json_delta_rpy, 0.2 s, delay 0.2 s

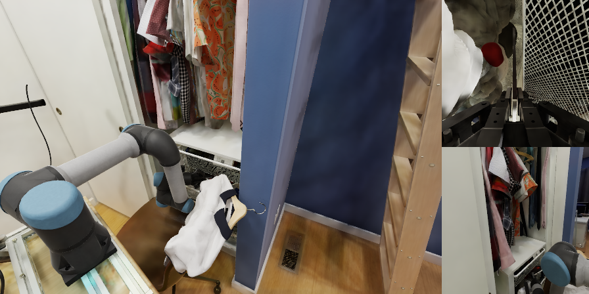R 644 147 -209, 84 -49 -24, 28 1 96, 7. Camera 24 -549 636, 60 57 -56, 68 -73 -1

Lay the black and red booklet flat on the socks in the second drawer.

{"arm": {"position": {"x": 0.2, "y": -0.3, "z": 0.3}, "rotation": {"roll": 0.0, "pitch": 0.0, "yaw": -0.3}, "grip": 0.24}}
